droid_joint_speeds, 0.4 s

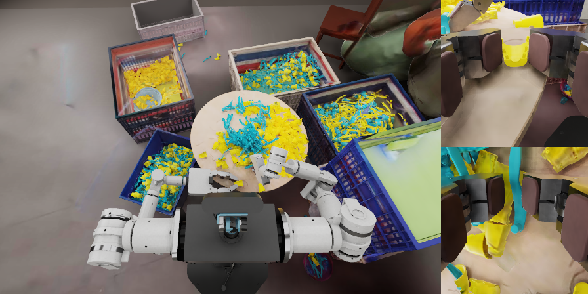R joints 145 -83 26 109 -150 109 147, 463 -156 18, 47 6 -88, -85 -25 -47, 28. L joints -81 -94 103 -102 -73 78 82, 345 -54 19, 1 -99 -17, -100 -1 0, 28. Camera -102 27 1354, 46 1 -89, 0 -100 -1

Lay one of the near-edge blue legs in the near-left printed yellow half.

[0.00, 0.00, 0.00, 0.00, 0.00, 0.00, 0.01, 0.79, 0.00, 0.00, 0.00, 0.00, 0.00, 0.00, 0.00, 0.73]
